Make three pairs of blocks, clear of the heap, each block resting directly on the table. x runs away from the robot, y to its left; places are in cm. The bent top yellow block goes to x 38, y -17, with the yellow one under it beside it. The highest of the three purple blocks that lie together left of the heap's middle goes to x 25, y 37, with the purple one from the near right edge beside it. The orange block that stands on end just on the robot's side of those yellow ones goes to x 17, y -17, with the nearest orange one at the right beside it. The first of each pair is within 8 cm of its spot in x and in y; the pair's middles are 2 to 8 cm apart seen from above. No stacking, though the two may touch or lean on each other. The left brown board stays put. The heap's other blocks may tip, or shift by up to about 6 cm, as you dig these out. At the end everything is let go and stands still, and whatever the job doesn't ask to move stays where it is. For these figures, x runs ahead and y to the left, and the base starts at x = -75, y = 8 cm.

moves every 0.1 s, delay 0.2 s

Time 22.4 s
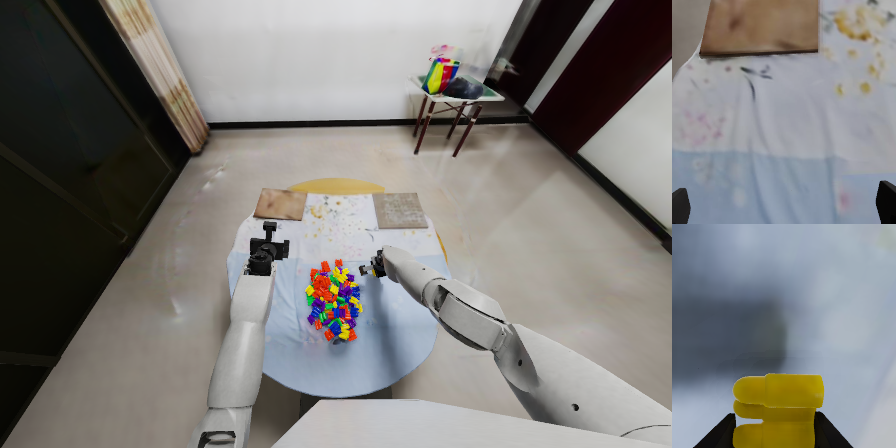C553 R553752365500599514475486596037e569628276 L436679363489561578599517500089e447650212 E500553

R508508508502500499500
R505506508
R503506506502500499500e504510500 L500502500
R497508506503499500500e513514496
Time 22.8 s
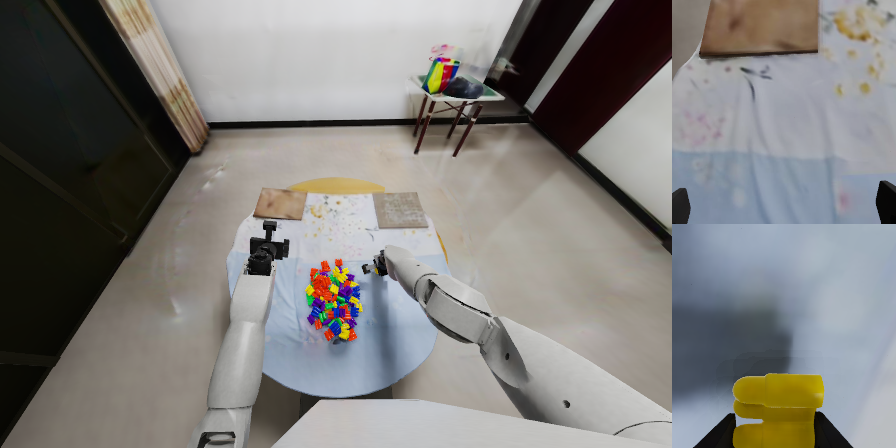C554 R560761367500598517475483595037e566633279 L440685364489561578599517500089e451657213 E500553

R503511502
R508514497501501500500
R501510499
R492506505503499501500
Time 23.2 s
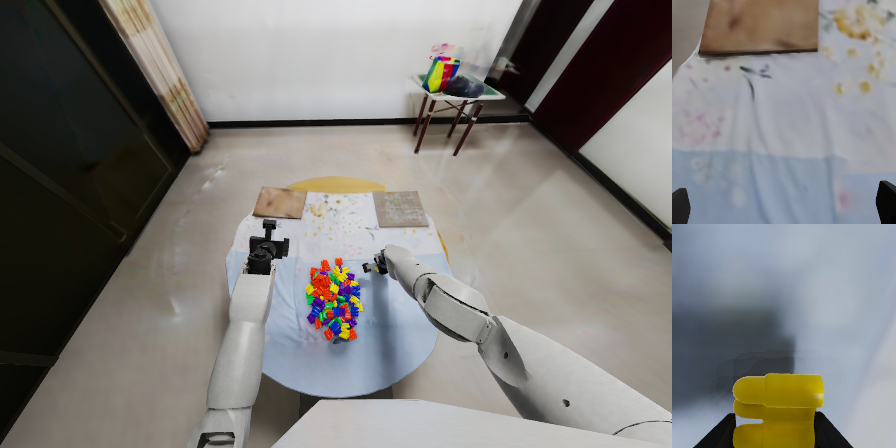C553 R564756368501598520474481595037e567627280 L442677365489561578599517500089e452651214 E500553

R494506504503499501500
R497504502
R500503501
hold
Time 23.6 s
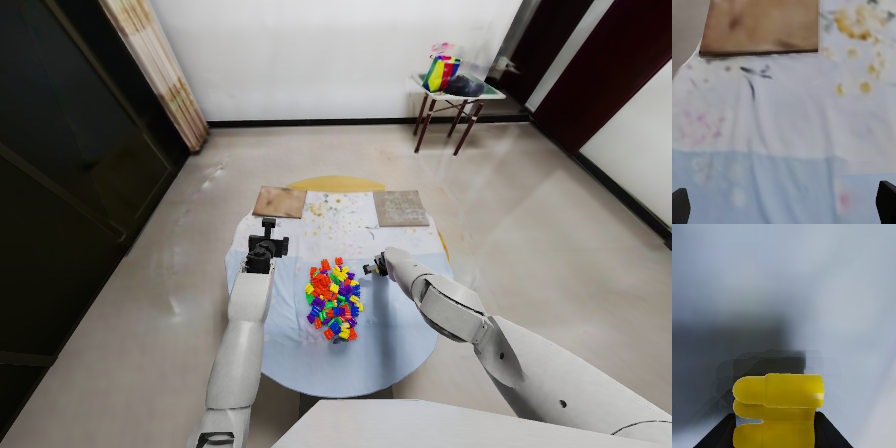C554 R559757366500597523474478594037e562628276 L439676361489561578599517500089e449652210 E500553

hold
hold
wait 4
R499501501500500500517
R500501500500500500517
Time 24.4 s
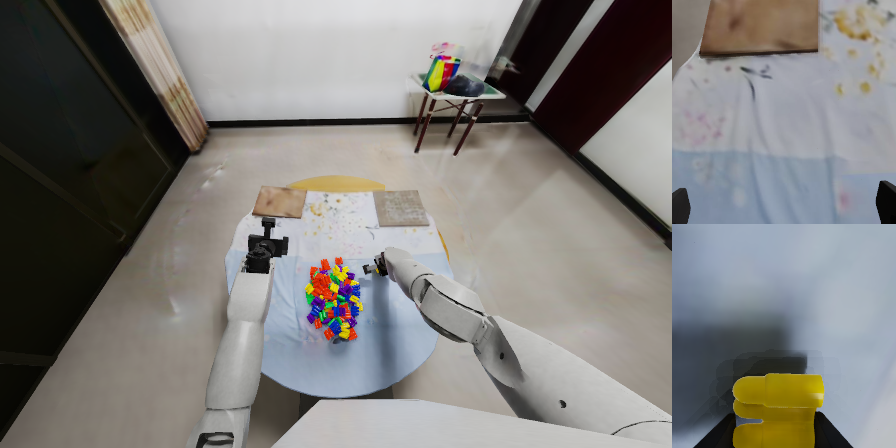C554 R559757366500597523474477594037e562627276 L439676361489561578599517500089e449652210 E500553

R499501500500500500511
hold
hold
hold
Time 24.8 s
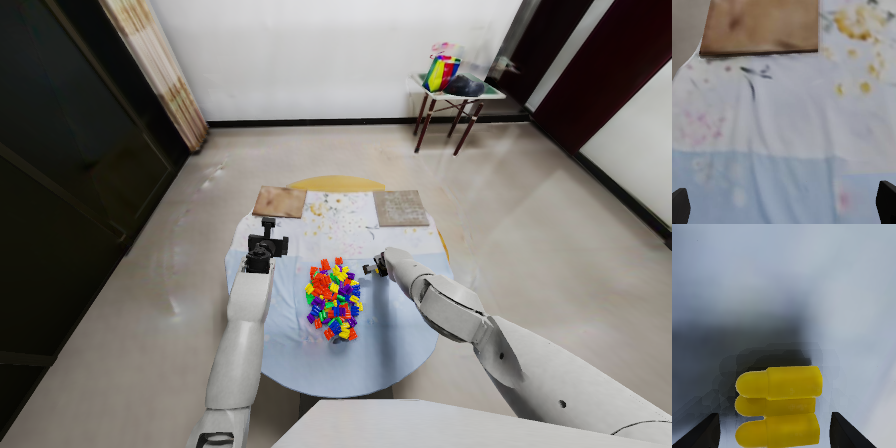C554 R558757366499597523474477594052e563628276 L439676361489561578599517500089e449652210 E500553

R500499500501500500500
R500497500502500500500
R500494501503500500500
R505491497504500500500
R515493493503501499500
R516487492504501499500
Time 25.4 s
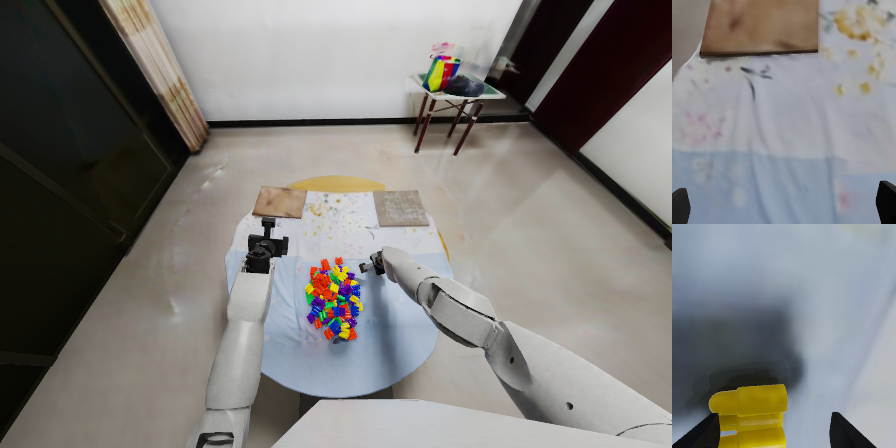C554 R554753368498596528473472592052e573630272 L439676361489561578599517500089e449652210 E500553

R510478494507501499500
R504471495510500500500
R495480490504504503500
R483490484497508506500
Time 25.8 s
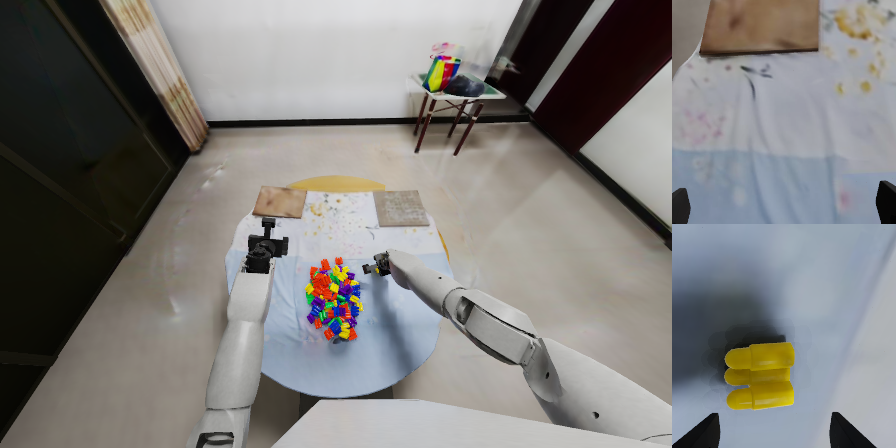C554 R557746366499593537474464590052e589633265 L439676361489561578599517500089e449652211 E500553

R472495483494510507500
R463493484495509507500
R462493484495509507500
R465493483494509508500
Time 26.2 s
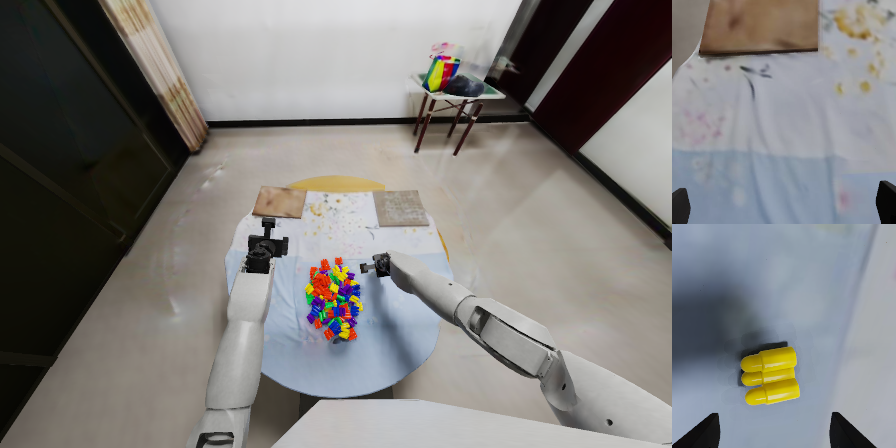C554 R549743361497595532488467594052e594635261 L439676361489561578599517500089e449652210 E500553

R469494483494509508500
R470495483495509507500
R470495483495509506500
R467495482494509507500
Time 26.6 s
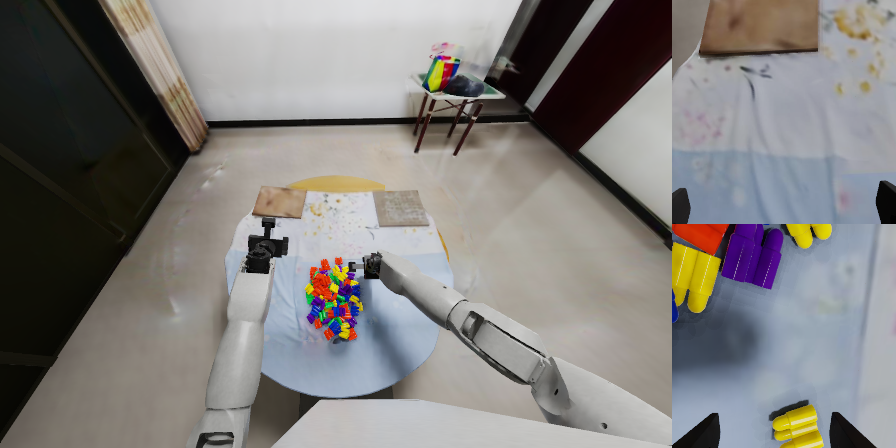C554 R537740355490596527504474596052e590638258 L439676361489561578599517500089e449652210 E500553

R465494482494509508500
R466493483494510508500
R468494482494510507500
R468494482494509507500
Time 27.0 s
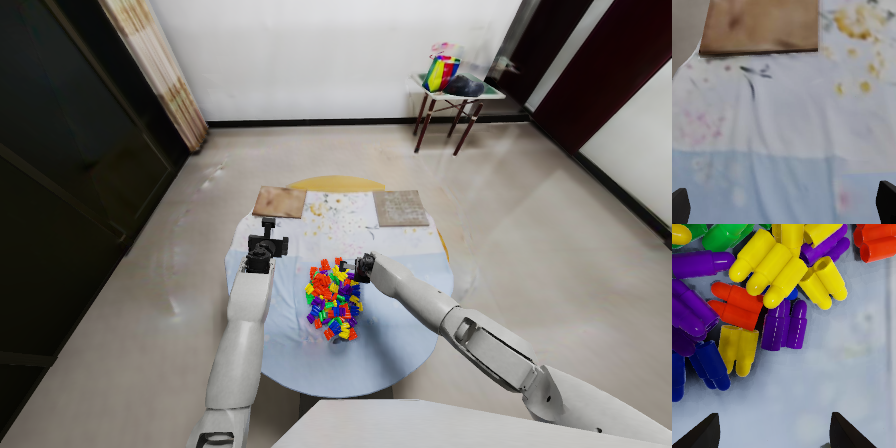C554 R524738349484596521519482597052e585640255 L439676361489561578599517500089e449652210 E500553

R467494482495509507500
R467494483495509507500
R466496483494510508500
R468497484494510508500
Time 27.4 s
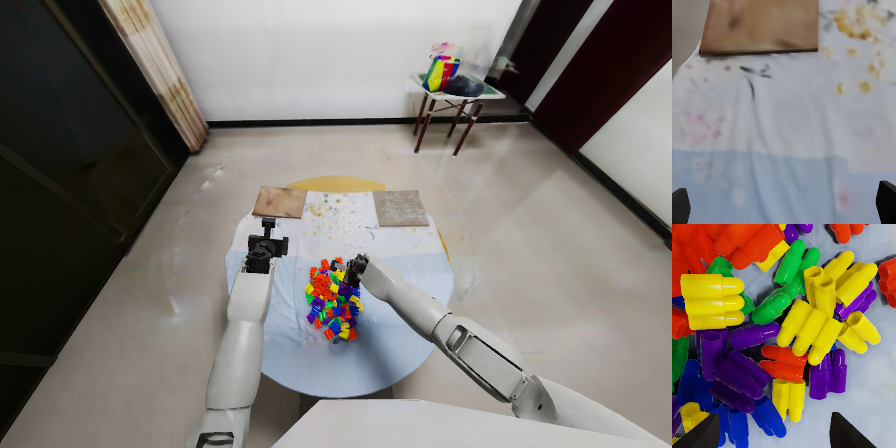C554 R512735343477596517533492594052e579643251 L439676361489561578599517500089e449652210 E500553

R479498488496506505500
R485507492498502502500
R490513497e480501497
R493514500499502500500e479500499
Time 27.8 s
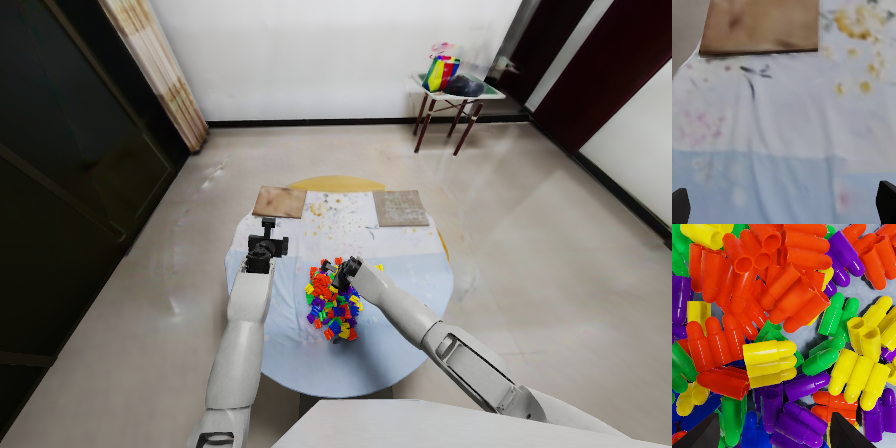C554 R501735339471595514541500591052e573645247 L439676361489561578599517500089e449652210 E500553

R492507497
R493506497
R497507500
R499508501
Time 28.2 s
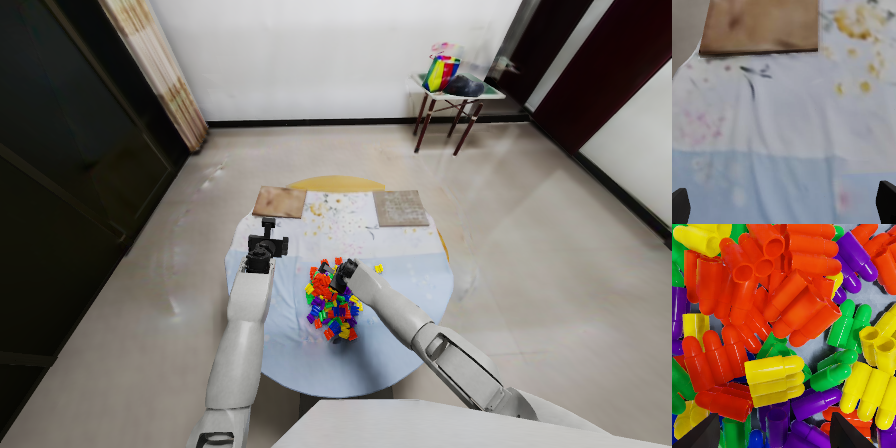C554 R499739339471595514543500590052e567645247 L439676361489561578599517500089e449652210 E500553

R498506502
R497503504
R496503505
R497503504
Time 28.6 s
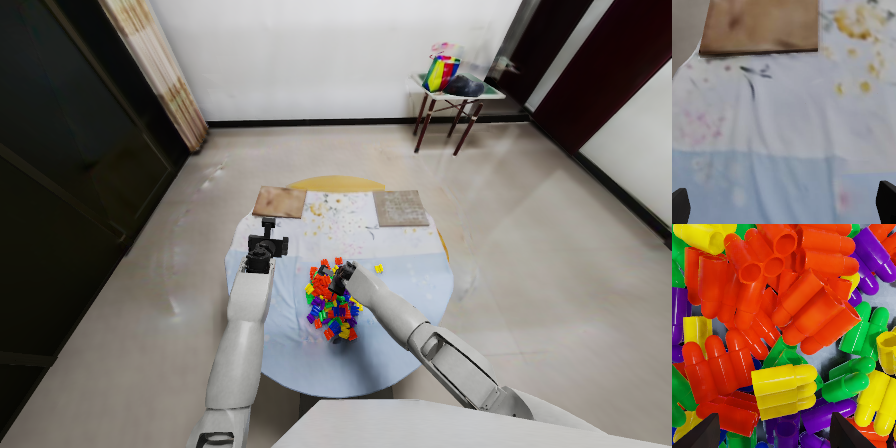C554 R499743338471595513543501590052e565645248 L439676361489561578599517500089e449652210 E500553

R499501503
R500498502
R501497502
R501498503
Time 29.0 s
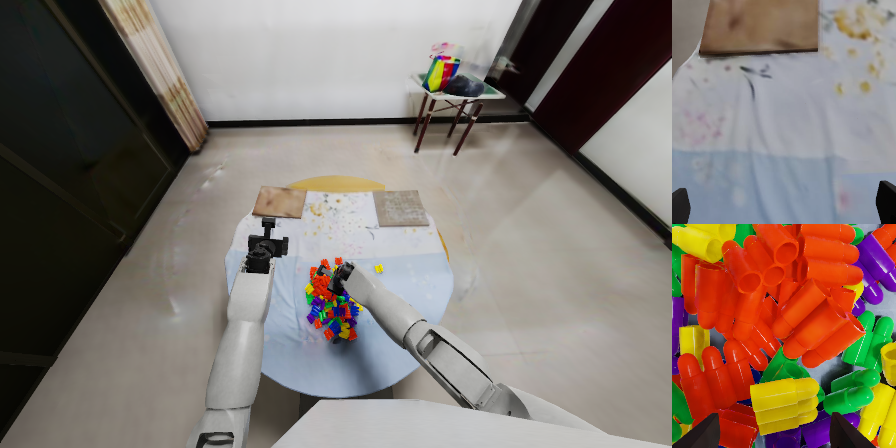C554 R497745339471595513543501590052e563644249 L439676361489561578599517500089e449652210 E500553

R502499502
R501497502
R500497502
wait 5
R500501502
R499503504
R498504505
R495503503
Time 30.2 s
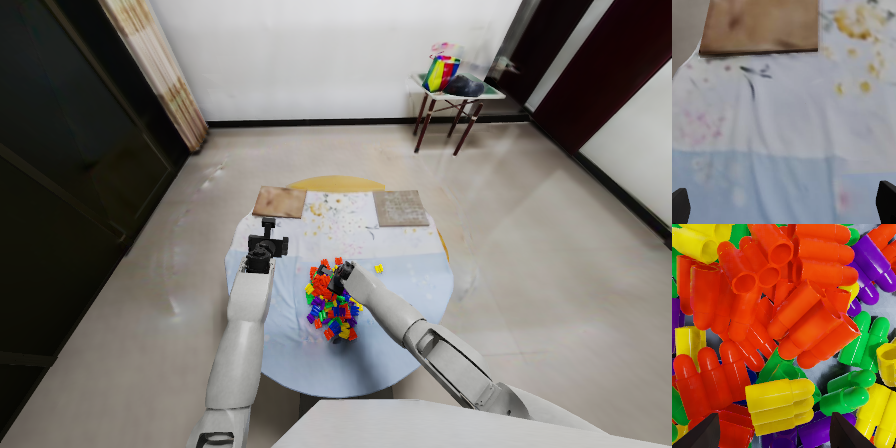C554 R498746340471595513543501590052e562644250 L439676361489561578599517500089e449652210 E500553

R494504502
R495503500
R497501499
hold
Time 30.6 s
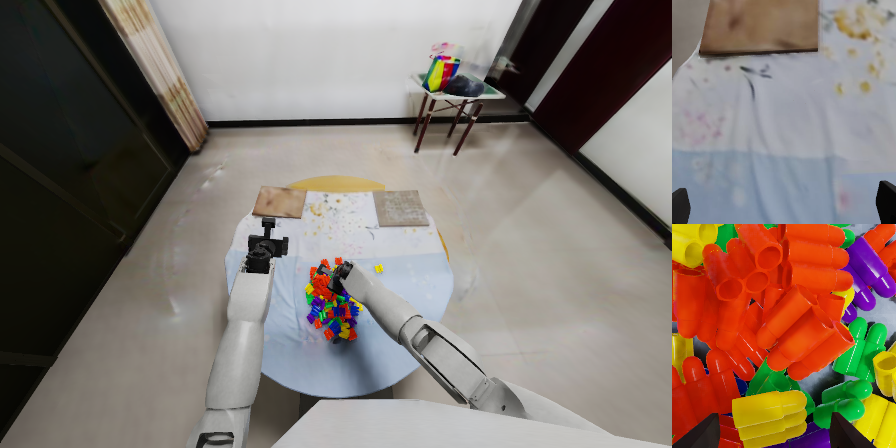C554 R497748341471595513543501590052e559643252 L439676361489561578599517500089e449652210 E500553

R498498500
R499498500
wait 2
R497504500
R494510500
R494510501
R494505501
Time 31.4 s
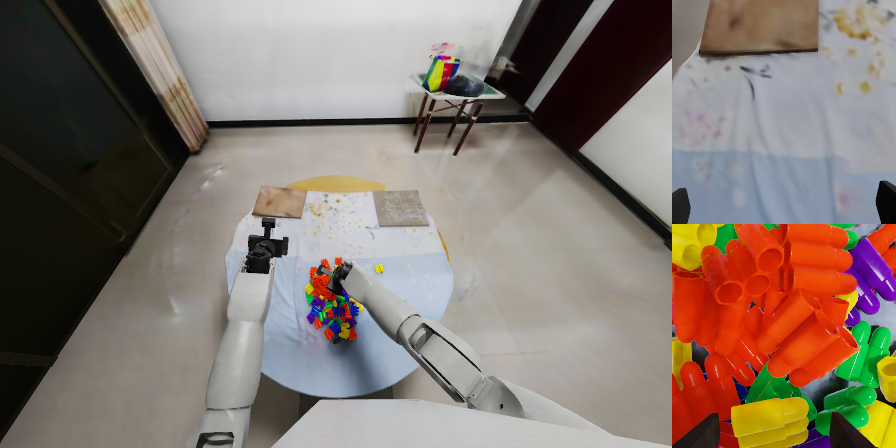C554 R497750341471595513543500590052e557642253 L439676361489561578599517500089e449652210 E500553

R497502502
R499501502
R500501501
hold
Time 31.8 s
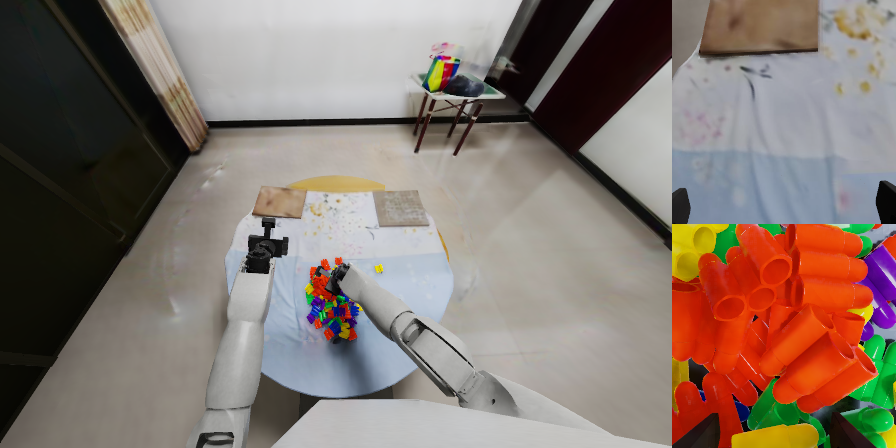C554 R495752341471595513543501590052e554641255 L439676361489561578599517500089e449652210 E500553

R500500500500500500495
R500499500500500500495
R500499500500500500490
R500499500500500500490
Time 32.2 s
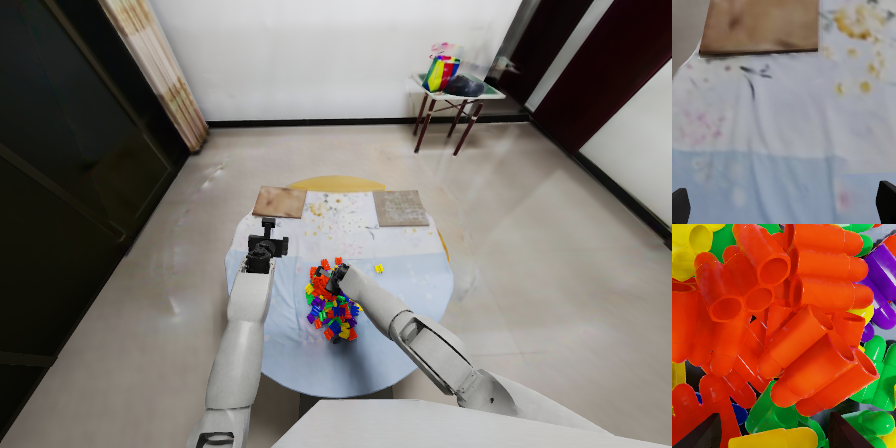C554 R495753341471595513543501590048e553640255 L439676361489561578599517500089e449652210 E500553

R500499500500500500490
R500499500500500500495
hold
hold
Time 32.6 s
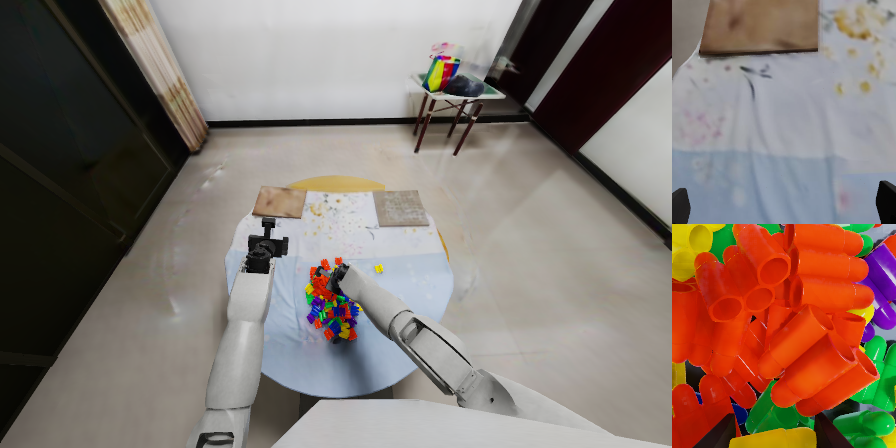C554 R495753341471595513543501590037e553640255 L439676361489561578599517500089e449652210 E500553

hold
R500498500500500500495
R500498500500500500505
R501496500e509499502
R501494499e511500501
R504485502
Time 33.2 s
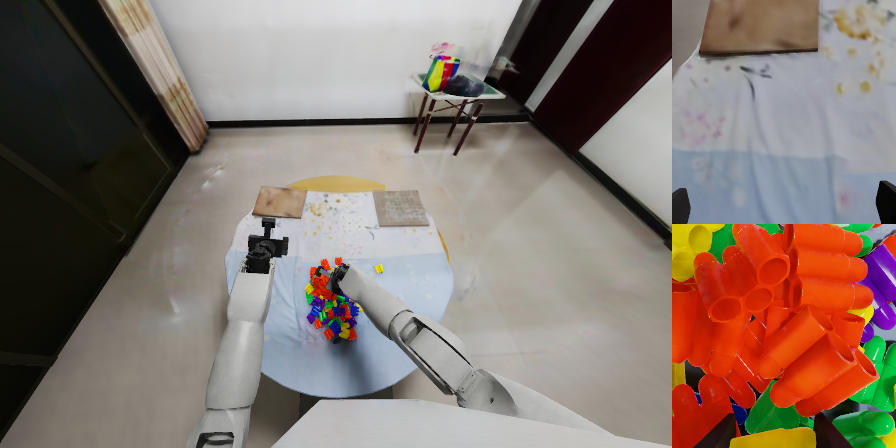C554 R494752341470595513543501590037e554640255 L439676361489561578599517500089e449652210 E500553

R506479503
R505474500
R505473496
R505484495
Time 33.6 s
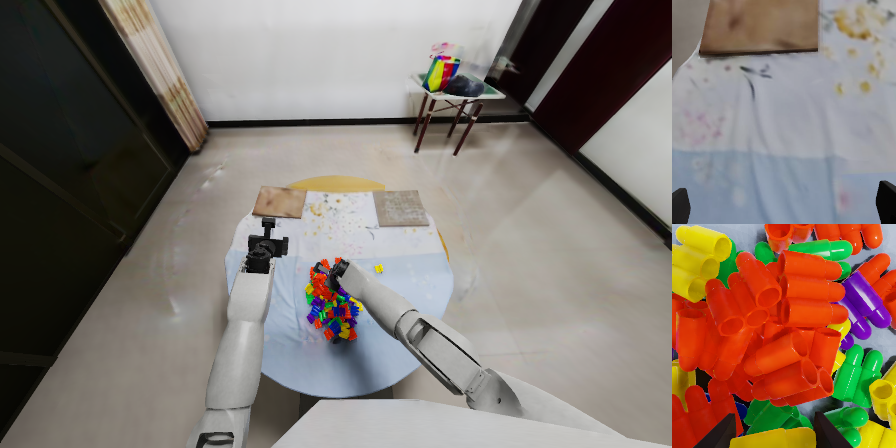C554 R493743343470594514543501590037e559641254 L439676361489561578599517500089e449652210 E500553

R505496497
R504502496
R502502496
R501502496
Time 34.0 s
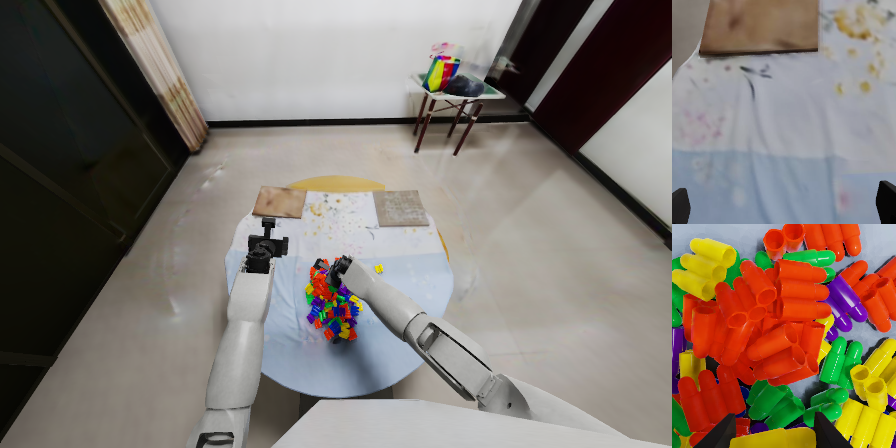C554 R494739343470594514543500590037e564643252 L439676361489561578599517500089e449652210 E500553

R501502496
R501501497
R501500498
hold
hold
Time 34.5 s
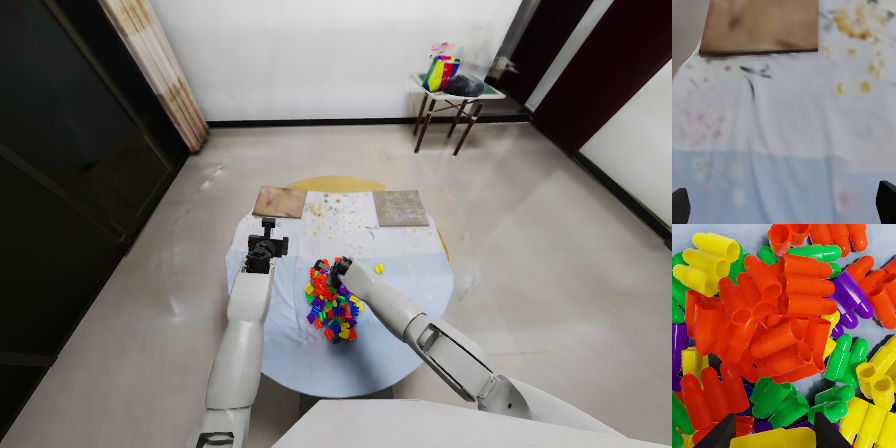C554 R494739342470594514543501590037e564643252 L439676361489561578599517500089e448652210 E500553

hold
R507500504501499499500 L507508492499507503500
R515502508501498497500 L514517483498515507500
R521503511501498496500 L513524476497518509460
R524501516502499496500 L508526474497517510460
R522499517503499496500 L509523477498517510475
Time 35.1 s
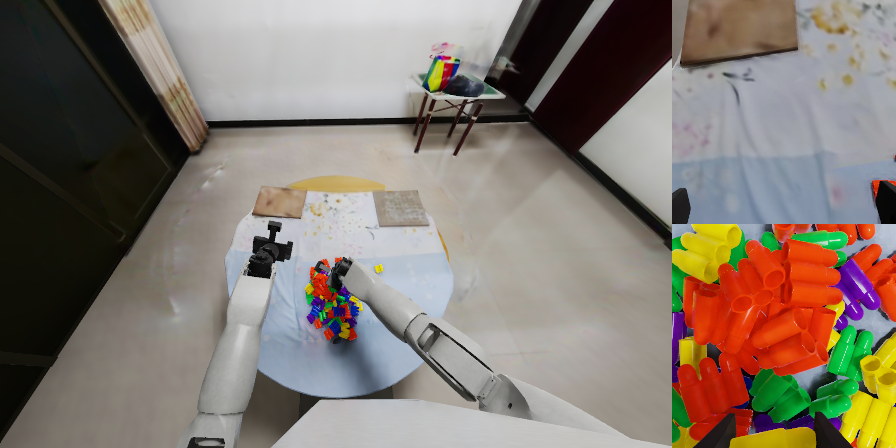C554 R498742342473596513541499591037e565642253 L445682357499562578596523483074e440650207 E500553

R520499516502499496500 L510521478498517509495
R519500514502498496500 L511522478497517509500
R519500514502498496500 L510523478497517509500
R520500514502498496500 L511523477497517509500
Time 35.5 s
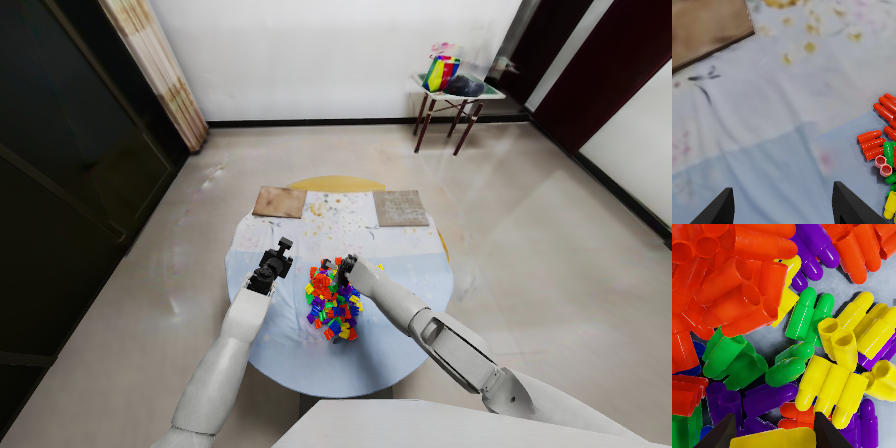C554 R506743347479597514540495592037e567641256 L451690348510564576585533460047e426647201 E500553

R521500515502499496500 L510522478498517509500
R522500515502499497500 L511522479498517509500
R521500515502498497500 L511522479497517509500
R521500515502498496500 L511521479497517509500
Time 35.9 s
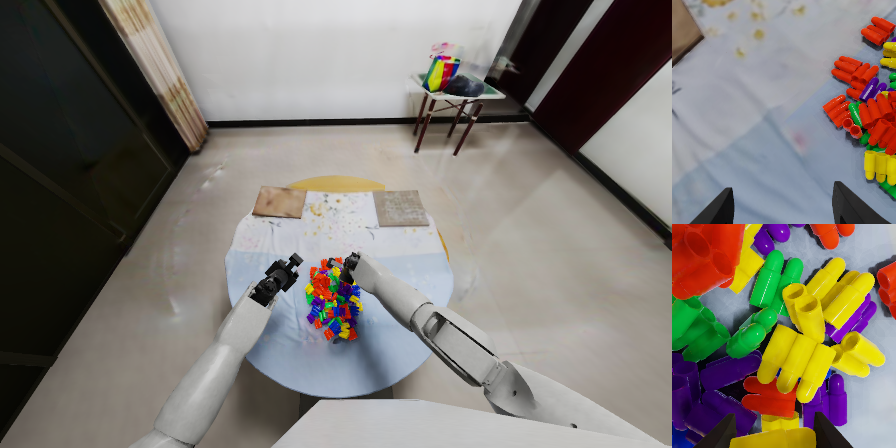C554 R513744351483597516537491592037e568640259 L458700339521569570568541439047e415642200 E500553

R521500515502499496500 L511519482499517509500
R519499514502499496500 L510518483499517509500
R519499514502498496500 L511520482498517509500
R520500515502498496500 L512519482498517509500
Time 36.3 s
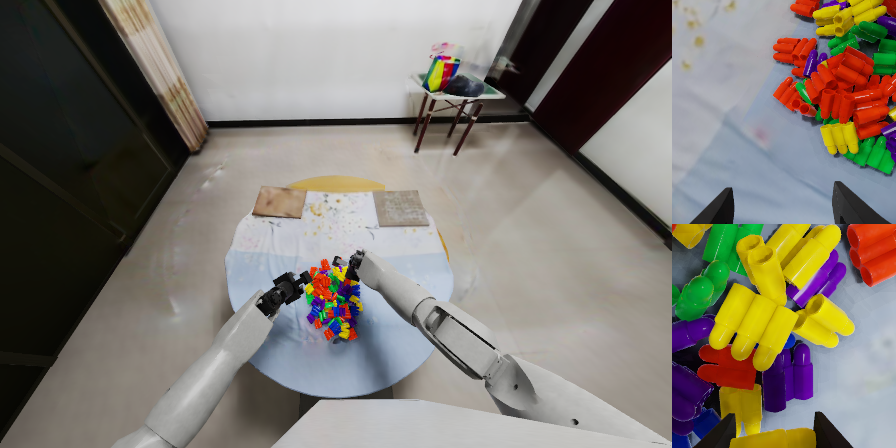C554 R521746355488598517535488593037e569638262 L465710330529574561546545423047e408638201 E500553

R521500516502498496500 L511519483498517508500
R520499516502498496500 L512518484499517508500
R518498515502499497500 L511519484499517509500
R518499515502499497500 L512519484498517508500
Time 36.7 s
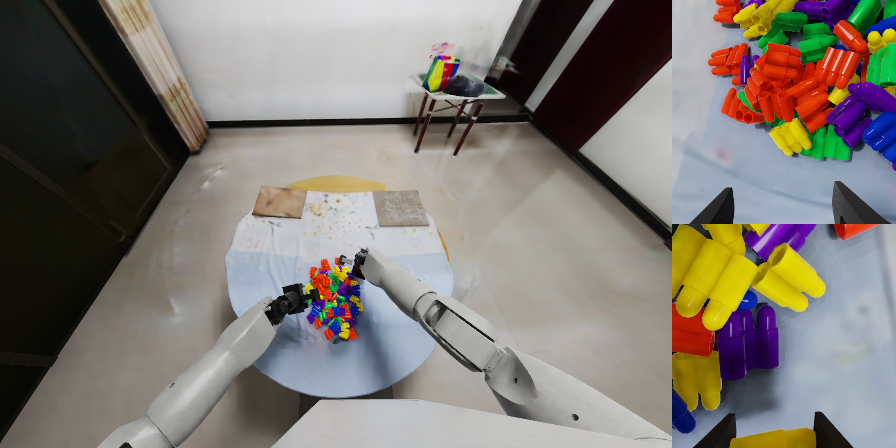C554 R529748358494598518531485594037e569636265 L471719321534579550519547414047e404636205 E500553

R517500514503498496500 L513519484498517508500
R515503513503498496500 L512518487499517508500
R511506511503498497500 L512518489499516508500
R504503508 L506510496499510505500
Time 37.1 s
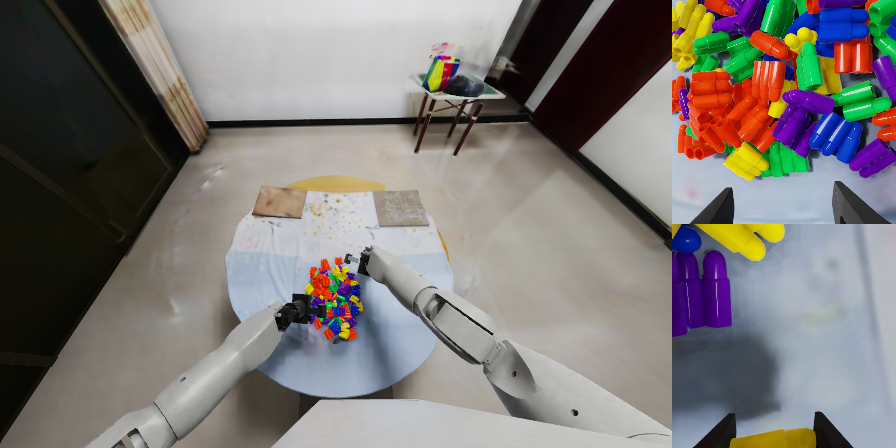C554 R537750362499598521529481594037e567634268 L478729312536585539491545411047e403636210 E500553

R499503506502499500500 L505509504500503502500
R499505506503500501500 L506512506
R498505506503500501500 L509514504500501500500
R496502504 L509507501
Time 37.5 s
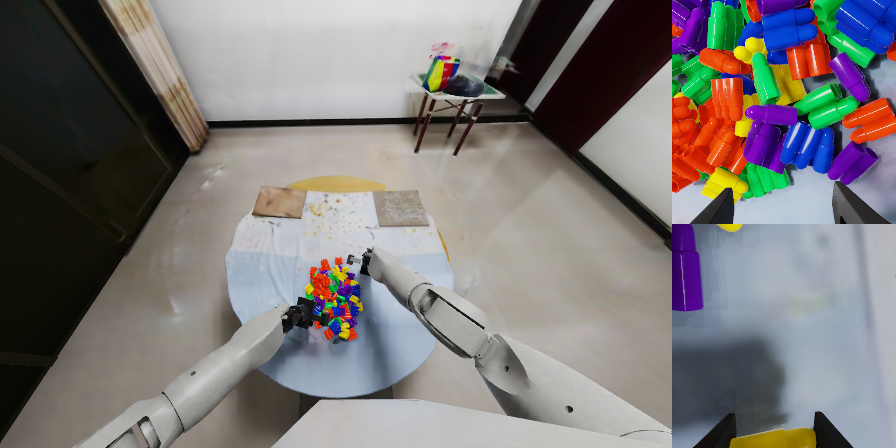C554 R540754364501597524527477594037e562632270 L478735311534587535481543412047e404636213 E500553

R496500504502500501500 L506505503
R497500505e487493505 L504505505
R497500504 L503506506
R498497507502500500500e487494505 L503504505
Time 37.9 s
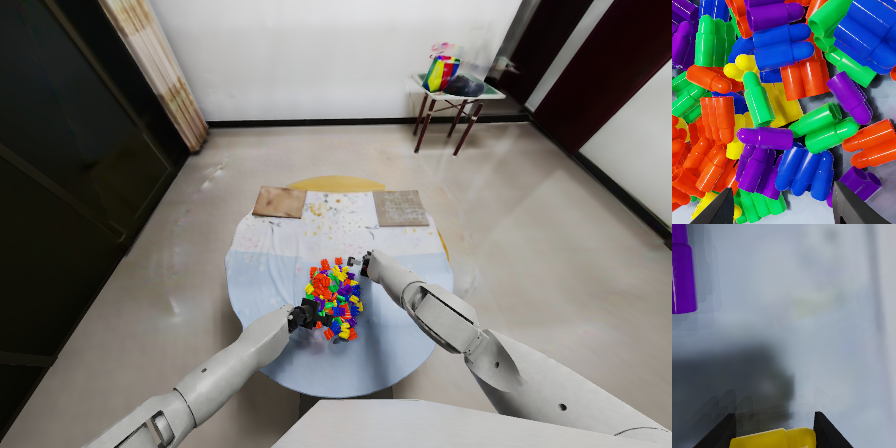C554 R540757363500597525528476593037e557630272 L481739311535587534480542411047e408638215 E500553

R495497508503500500500 L505504505
R497499507e494499503 L505504504
R499501505502500501500e495501502 L504506504
R499501504 L502505503
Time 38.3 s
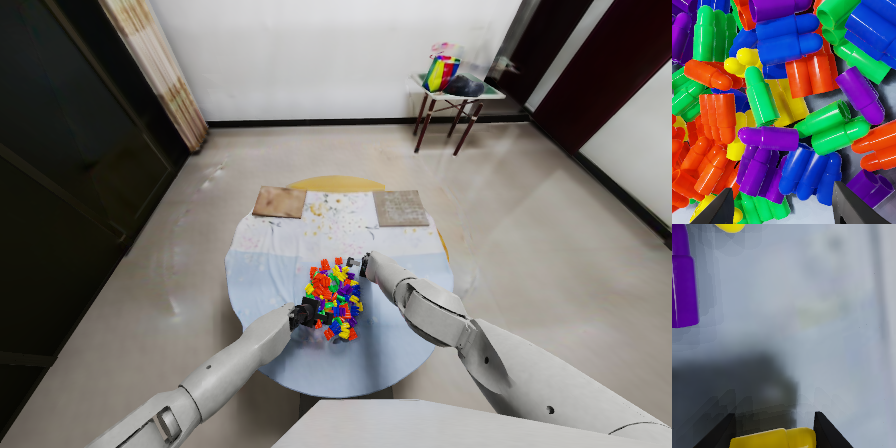C554 R539757364500596527527474593037e552628274 L482741313535587534480542412047e410639216 E500553

R499500503 L502503501
R498500502
R496498504e503502500
R497498505e505503500
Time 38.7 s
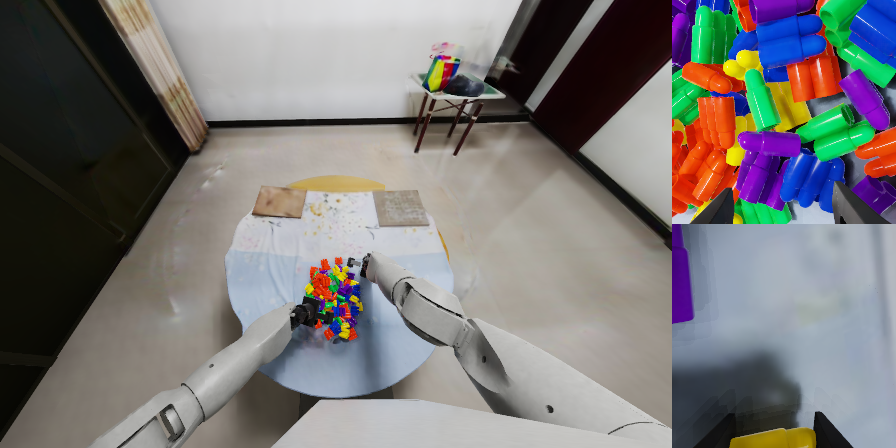C554 R541758363500596527528474593037e551627274 L482741313535587534480542412047e410640217 E500553

R500498505e505502501
R502499504
R504501502
R503503499
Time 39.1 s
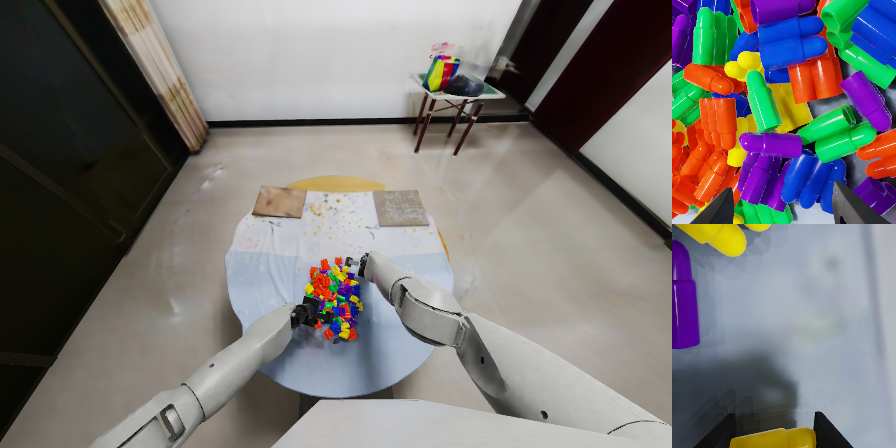C554 R538757365499596528527473592037e551627274 L483741313535587534480542412047e410640217 E500553

R502503498e499501500
R500502498e496500501
R496502498
R494501500e501501500
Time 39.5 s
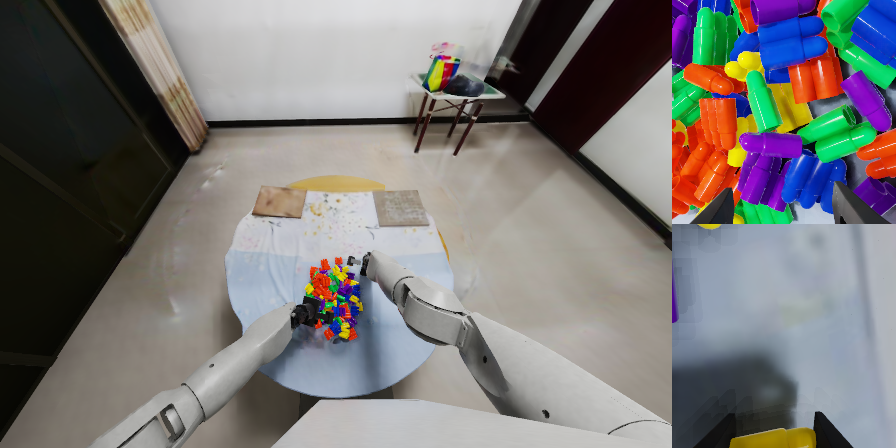C554 R541757365500596528528473592037e552627274 L483741313535587534480543412047e410640217 E500553

R498501501
R504502500
R508503499
R505502500
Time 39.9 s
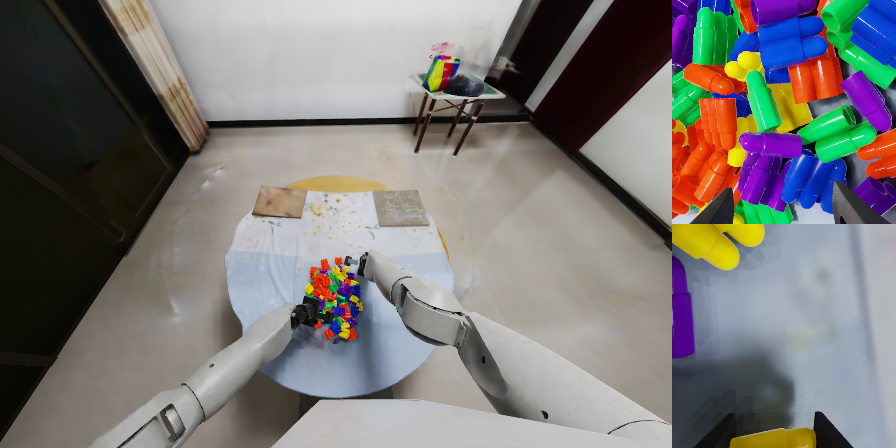C554 R537756365498596528527473592037e552627274 L483741313535587534480543412047e410640217 E500553

Re497500501
R497501500e496500501
R498501500e495500501
R497503498
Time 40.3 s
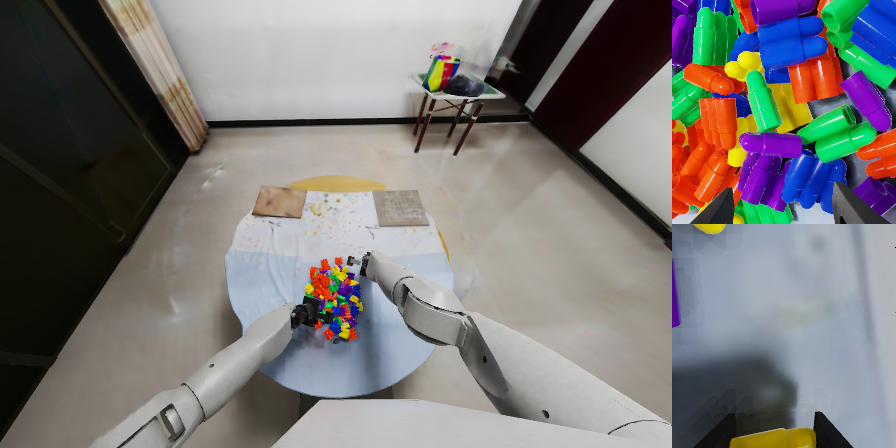C554 R540756366500596528527473592037e552627274 L483741313535587534480543412047e410640217 E500553

R497504496
R498503497
hold
hold
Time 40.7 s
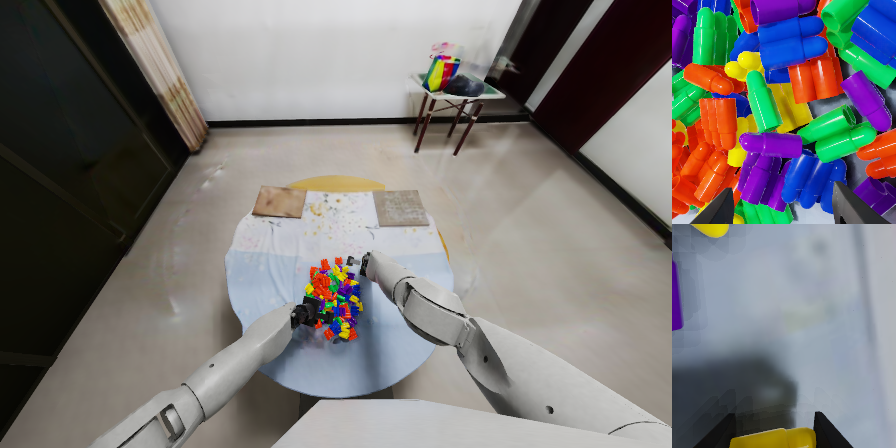C554 R539757365499596528527473592037e552627274 L483741313535587534480543412047e410640217 E500553

hold
hold
hold
hold
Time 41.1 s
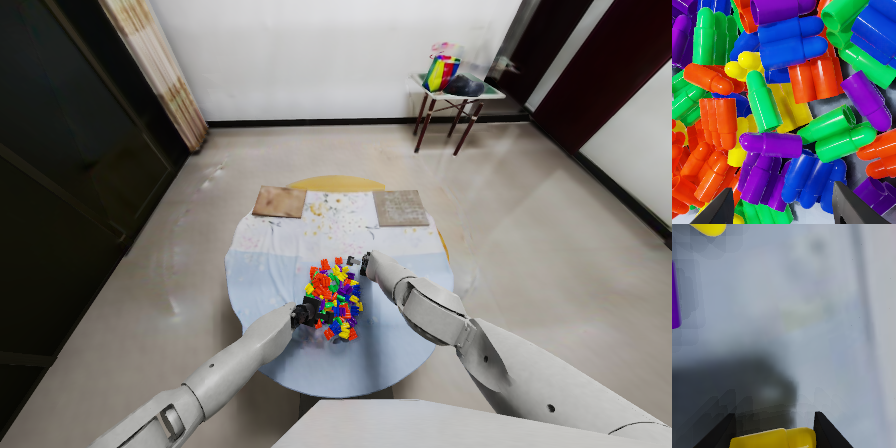C554 R540757365499596528527473592037e552627275 L483741313535587534480543412047e411640217 E500553

R500502499500500500517 L502506504
R499502499500500500517 L505511509
R499500499501500500511 L508514511
R499497499503500500500 L509513512
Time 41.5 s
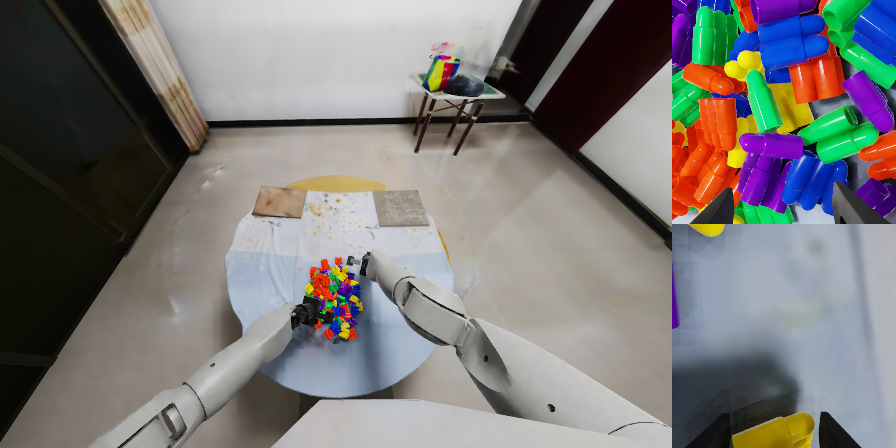C554 R539756366499596528527473592052e549626275 L483743315535587534480542412047e412640218 E500553

R502486499506500500500e438469511 L507511509
R503474504509499501500 L504510506
R502478505507500501500e459472510 L502507502e505503503
R505477502505500500500e475473507 L500505500
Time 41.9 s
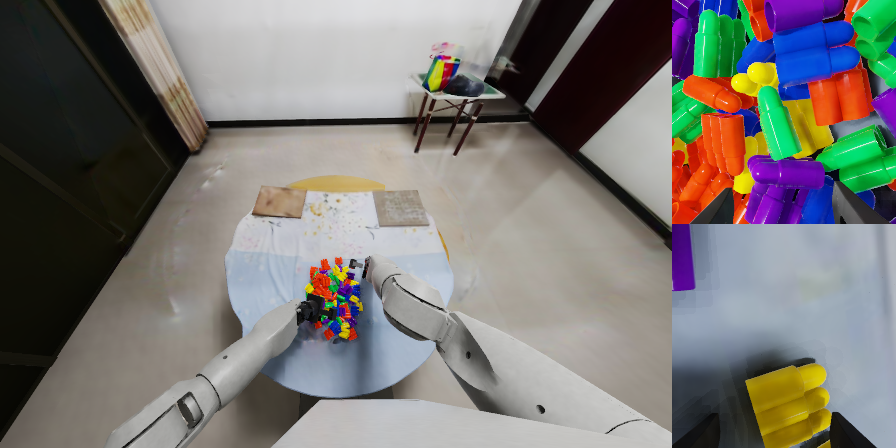C554 R542755363500594533527468591052e537620277 L486747318535587534480543412047e417642221 E500553

R507486501e492483505 L500503499e506495501
R507492499e499488505 Le503495501
R507488500502501500500
R509482501503501500500 L500499500
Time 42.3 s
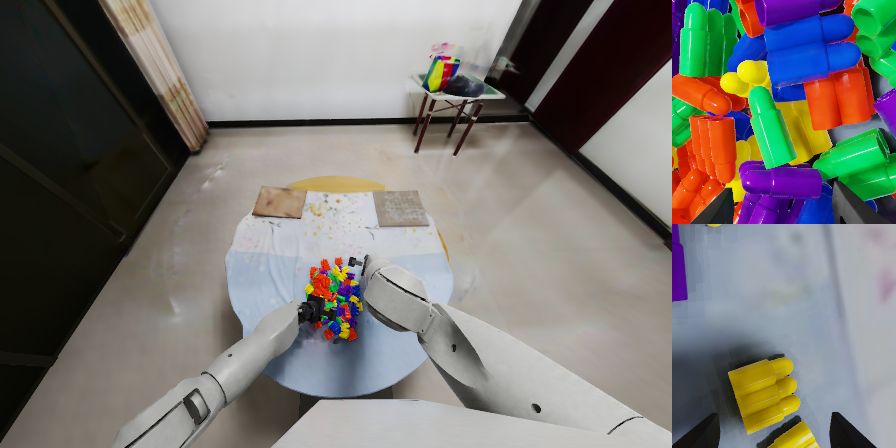C553 R543750367499593537527465590052e531612283 L489749322535587534480542412047e422641226 E500553

R507485502
R502490502
R501494502
R501496502
